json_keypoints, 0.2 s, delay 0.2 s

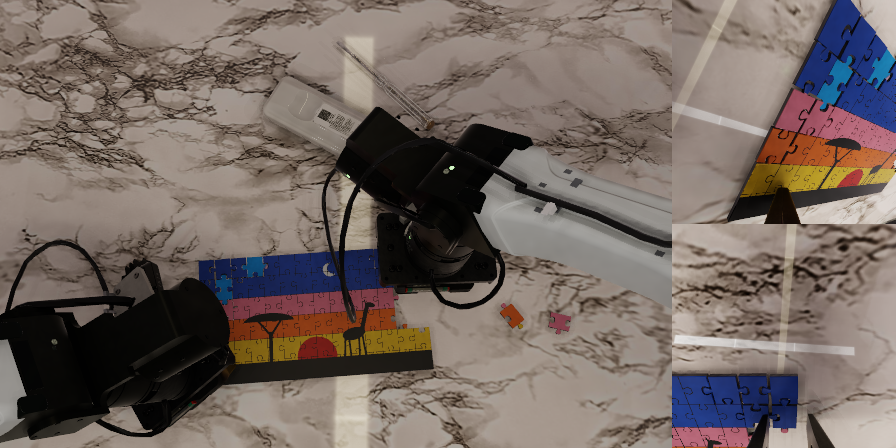R 233 -97 17, -1 5 -100, 7 -100 -5, 23. L 144 88 17, 20 -43 -88, 52 -71 47, 0. Camera -2 -4 859, 32 -1 -95, 2 -100 2
{"right": {"points": [233.4, -103.1, 136.4, 231.3, -75.6, 17.6, 234.2, -118.6, 15.4]}, "left": {"points": [119.9, 139.8, 122.0, 148.8, 80.5, 21.3, 138.4, 94.7, 11.9]}}

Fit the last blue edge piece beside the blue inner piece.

{"right": {"points": [233.0, -104.6, 183.0, 231.1, -74.9, 64.8, 233.9, -117.9, 61.8]}, "left": {"points": [118.9, 143.2, 117.9, 146.1, 86.6, 15.2, 135.5, 101.1, 6.3]}}
